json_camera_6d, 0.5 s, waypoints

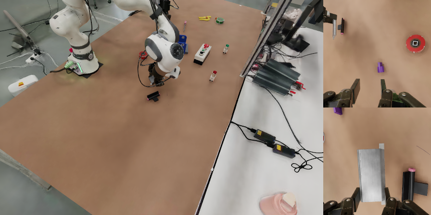R -56 -166 1062, -34 21 92, 46 89 -3, 46. L 8 -517 1176, -6 91 42, -52 -38 76, 39. Camera 863, 6 -60 -80
{"right": {"position": [-0.056, -0.166, 1.062], "rotation": [0.819, -0.416, 0.395, 0.464, 0.885, -0.032], "gripper": 0.046}, "left": {"position": [0.008, -0.517, 1.176], "rotation": [-0.850, 0.176, -0.497, -0.524, -0.385, 0.760], "gripper": 0.039}}

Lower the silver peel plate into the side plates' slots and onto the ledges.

{"right": {"position": [-0.039, -0.235, 1.096], "rotation": [0.826, -0.438, 0.356, 0.418, 0.898, 0.136], "gripper": 0.005}, "left": {"position": [0.008, -0.516, 1.176], "rotation": [-0.850, 0.177, -0.497, -0.524, -0.384, 0.760], "gripper": 0.038}}
